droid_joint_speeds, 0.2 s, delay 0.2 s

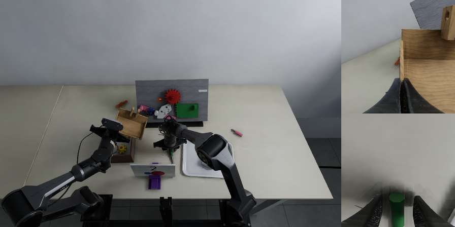R joints 52 127 -86 2 56 34, 289 -11 18, -3 0 -100, 17 -99 0, 37. L joints -43 61 -29 83 41 -77, 298 234 245, 91 8 -40, -10 -90 -41, 4. Camera -168 -41 1030, 56 3 -83, 4 -100 -1

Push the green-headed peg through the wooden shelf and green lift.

[0.00, -0.02, -0.01, 0.00, 0.03, 0.00, 1.00, 0.00, 0.00, 0.00, 0.00, 0.00, 0.00, 1.00]
